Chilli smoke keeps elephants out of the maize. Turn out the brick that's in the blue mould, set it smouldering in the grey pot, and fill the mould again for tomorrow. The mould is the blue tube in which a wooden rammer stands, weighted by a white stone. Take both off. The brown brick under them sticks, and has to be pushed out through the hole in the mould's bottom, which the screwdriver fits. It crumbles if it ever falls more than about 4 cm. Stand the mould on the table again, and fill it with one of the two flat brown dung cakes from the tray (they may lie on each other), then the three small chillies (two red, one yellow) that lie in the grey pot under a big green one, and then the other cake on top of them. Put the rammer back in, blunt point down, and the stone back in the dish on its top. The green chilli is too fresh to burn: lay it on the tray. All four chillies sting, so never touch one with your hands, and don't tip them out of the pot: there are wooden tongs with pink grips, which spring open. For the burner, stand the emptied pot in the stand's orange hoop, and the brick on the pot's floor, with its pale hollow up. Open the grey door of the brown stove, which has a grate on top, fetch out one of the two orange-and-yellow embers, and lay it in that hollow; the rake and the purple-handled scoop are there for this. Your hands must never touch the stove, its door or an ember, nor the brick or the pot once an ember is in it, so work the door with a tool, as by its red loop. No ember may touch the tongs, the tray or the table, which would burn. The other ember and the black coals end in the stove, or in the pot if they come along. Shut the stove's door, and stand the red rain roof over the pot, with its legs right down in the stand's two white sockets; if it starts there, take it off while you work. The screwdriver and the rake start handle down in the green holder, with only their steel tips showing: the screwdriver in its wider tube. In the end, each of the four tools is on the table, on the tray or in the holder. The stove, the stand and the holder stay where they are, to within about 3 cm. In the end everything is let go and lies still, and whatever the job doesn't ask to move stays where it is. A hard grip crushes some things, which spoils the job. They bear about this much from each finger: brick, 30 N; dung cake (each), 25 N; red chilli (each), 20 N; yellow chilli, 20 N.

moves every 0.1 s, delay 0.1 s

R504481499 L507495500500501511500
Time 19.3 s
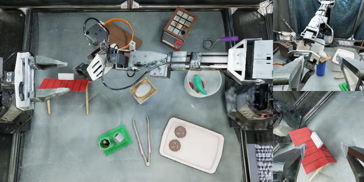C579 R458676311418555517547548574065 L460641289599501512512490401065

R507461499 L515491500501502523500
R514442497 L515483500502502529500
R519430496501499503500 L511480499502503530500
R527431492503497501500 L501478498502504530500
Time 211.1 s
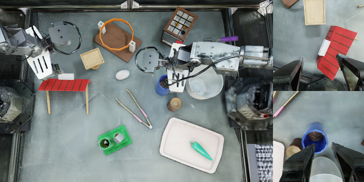C579 R533683302482598501511500599028 L441669309524597510539500408064

hold
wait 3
R500502501
R498503502500499501500
R498506502
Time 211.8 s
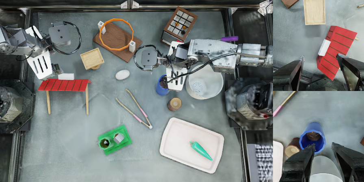C579 R533683303484599501510501599028 L441669309524597510539500408064

R498507502
R501510501501500501500
R502512501
R504515500
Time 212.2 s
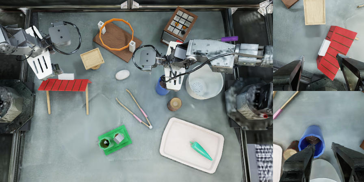C579 R531685303481598502510500599028 L441669309524597510539500408064

R504515499
R505516499
R505517499
R505512499
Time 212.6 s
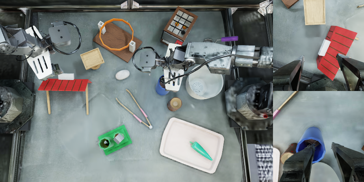C579 R531689304481598502510500599028 L441669309524597510539500408064

R506508499
R505505499
R505505499
R505504499500500498472
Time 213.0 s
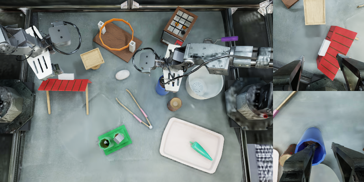C579 R531690304481598502510500599028 L441669309524597510539500408064

R505504499500500498471
R504504499499500499485
R503503499499500499495
R503503499500500499495
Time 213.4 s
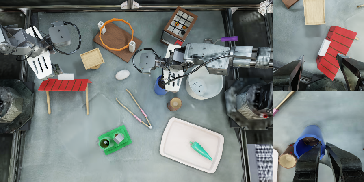C579 R531690304481598502510500599005 L441669309524597510539500408064

R503502499500500499495
R502502499
R503502499
R503502499
R502502499
R502502500
R502502500
R502502499
R502502499
R502502499
R502502499
R502502499
R502502500
R502502499
R501493499
R502484499
R500471498
R495458497
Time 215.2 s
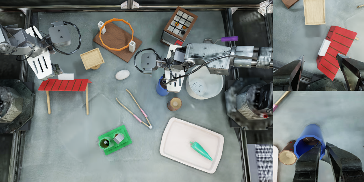C579 R535689303486599501510501599005 L441669309524597510539500408064

R489445495501499505495
R488440492501498505495
R487443485501497504495
R484447478501496504495
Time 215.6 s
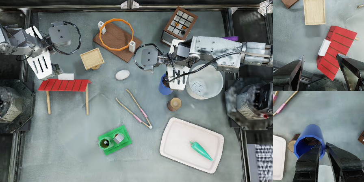C579 R534676301486599501509501600005 L441669309524597510539500408064

R482456468501495505495
R479463460500494505495
R478471454500494505495
R477477451500494504495
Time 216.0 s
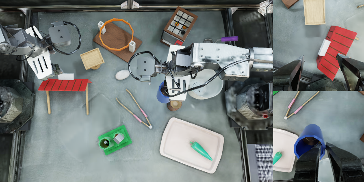C579 R530665290485599500504501600005 L441669309524597510539500408064

R477485449500494503495
R476488448500494503495
R476489448500494504495
R477489448500494504495
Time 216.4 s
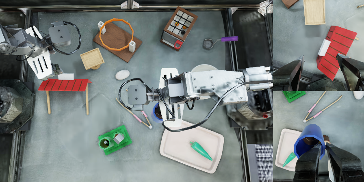C579 R524663272485599499497500600005 L441669309524597510539500408064

R477491448500494504495
R477492448499494503495
R477495448499494503495
R478497449499494504495
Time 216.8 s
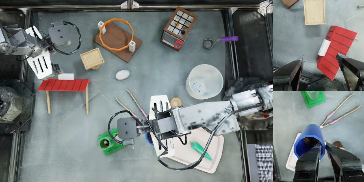C579 R518664255485599498490500599005 L441669309524597510539500408064

R480504453499495504495
R481511458499495504495
R484520468499496504495
R487527475498497504495
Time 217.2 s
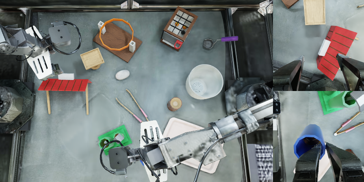C579 R513672239486599498483500599005 L441669309524597510539500408064

R489534482498498504495
R493541487499498503495
R495524491499498503495
R497507494
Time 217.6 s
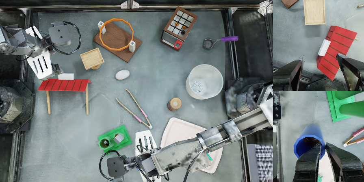C579 R511685235485599497481500598005 L441669309524597510539500408064

R497494495499500503495
R497492495
R497492496
R497491496
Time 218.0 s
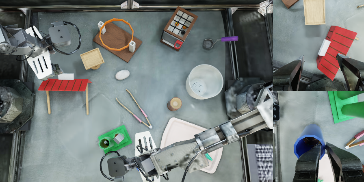C579 R510687235484599497481500598005 L441669309524597510539500408064

R497492497
R497493497
R497492498
R497493498
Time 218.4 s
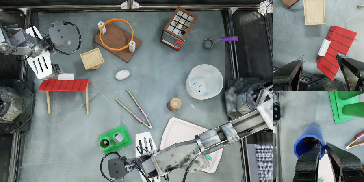C579 R511687234484599497481500598005 L441669309524597510539500408064

R497493499
R498494499
R499496499
R499497500
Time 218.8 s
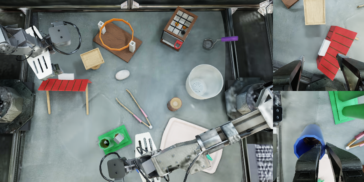C579 R510686234483598497481500598005 L441669309524597510539500408064

hold
hold
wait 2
R500506500
R500511501
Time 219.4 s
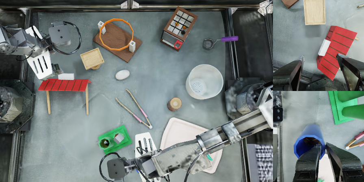C579 R510685233482598496481500598005 L441669309524597510539500408064

R501514500
R503518501
R504520502
R505522502501500497495
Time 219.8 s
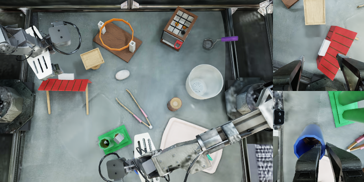C579 R508686233479598495481501598005 L441669309524597510539500408064

R506520503501500497495
R506517503501500496495
R506516503501500496495
R506515503502500496495
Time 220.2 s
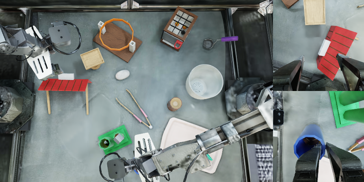C579 R508687233479598495481501598005 L441669309524597510539500408064

R505515503502500496495
R505515503502500496495
R504511502
R503507503
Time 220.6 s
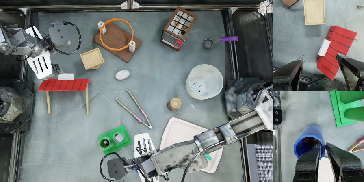C579 R509690233481598496480501598005 L441669309524597510539500408065

R502504501
R502503501
R502503501
R501502501
R501502501
R501502501
R501502501
R501502501
hold
R501502501
R501502501
R501502501
R501502501
R501502501500500500521 L517510503504500502500
R501502501500500500521 L534520508509499503500
R500500499500500500515 L548526510512500504500
